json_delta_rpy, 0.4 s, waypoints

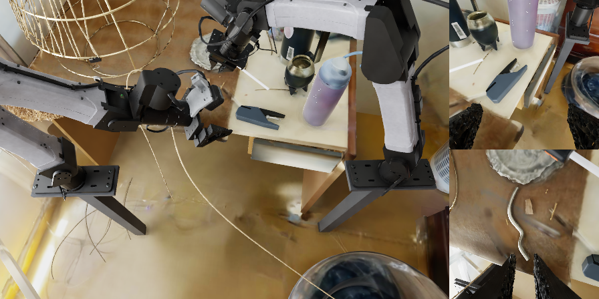R 273 32 117, 17 38 -91, -23 -88 -41, 21. L 111 20 129, 22 -84 -49, -97 -25 0, 89. Camera -280 5 748, 44 1 -90, -1 -100 -2

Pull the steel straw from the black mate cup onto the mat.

{"right": {"position": {"x": 1.1, "y": -1.5, "z": 2.7}, "rotation": {"roll": 0.0, "pitch": -0.4, "yaw": -0.2}, "grip": 0.24}, "left": {"position": {"x": -0.2, "y": -0.1, "z": 0.0}, "rotation": {"roll": 0.0, "pitch": 0.0, "yaw": -0.1}}}
